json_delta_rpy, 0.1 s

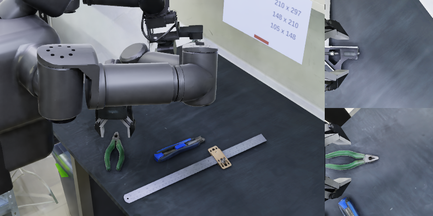R 242 -8 63, 2 0 -100, 77 -63 2, 72. L 563 137 66, 13 -12 -98, -67 -74 0, 66. Camera -327 -981 1020, 48 63 -61, 80 -60 0

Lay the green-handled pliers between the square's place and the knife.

{"right": {"position": {"x": -1.3, "y": 1.3, "z": -0.2}, "rotation": {"roll": -0.3, "pitch": 0.7, "yaw": 1.1}}, "left": {"grip": 0.63}}
